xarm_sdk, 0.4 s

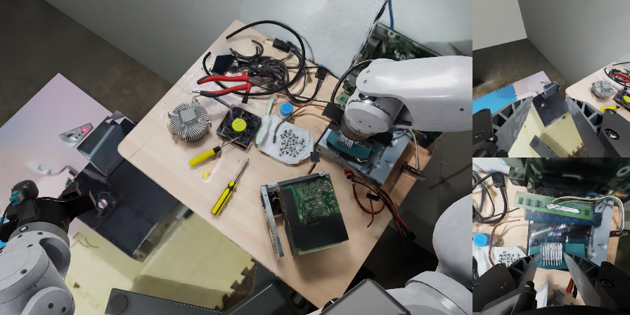R 263 -382 82, 6 -13 -99, -90 -43 0, 39. L 440 164 236, 73 -15 -66, -21 -98 0, 54. Camera 113 16 900, 29 -20 -94, -57 -82 0
right.set_servo_cartesian([263.1, -382.1, 82.1, -180.0, -8.5, -64.6])
right.set_gripper_position(397)
left.set_servo_cartesian([440.0, 164.0, 235.9, -179.8, -48.4, -12.2])
left.set_gripper_position(556)

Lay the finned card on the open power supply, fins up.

right.set_gripper_position(0)
left.set_servo_cartesian([440.0, 164.1, 236.0, -179.8, -48.4, -12.2])
left.set_gripper_position(561)
